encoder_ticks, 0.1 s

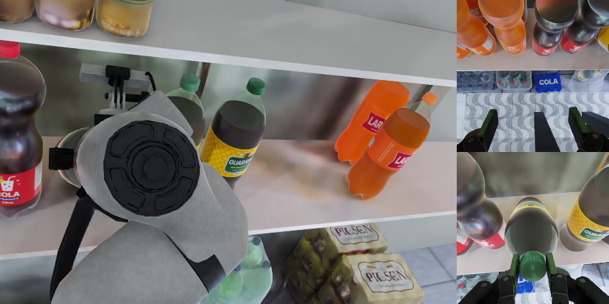R joints -44 -59 94 -126 38 152 39, 441 109 267, 71 -4 -70, -5 -100 1, 33. L joints 6 -63 7 -161 1 126 10, 345 409 400, 46 0 -89, 2 -100 1, 85. Camera 3 204 718, 63 -44 -64, -31 -90 31
1550,1374,3115,611,2486,3774,2495,33,2111,1336,2123,219,2064,3476,2163,85

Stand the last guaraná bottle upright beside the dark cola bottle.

1530,1312,3072,620,2463,3840,2504,0,2111,1336,2123,219,2064,3476,2163,85
